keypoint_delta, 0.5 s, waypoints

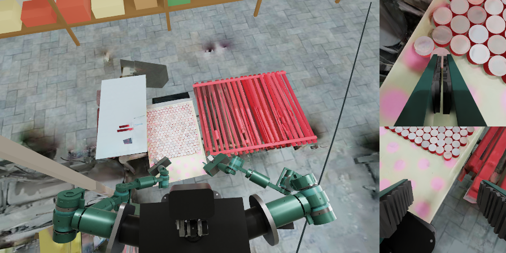R 100 1439 406, -34 83 45, 76 -3 64, 66. L -258 1553 418, -30 86 41, 77 -3 63, 3. Camera 1576, -1 91 41, 100 2 0

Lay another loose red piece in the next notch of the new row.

R501501501497500498505500504 L507470484541497524482499495
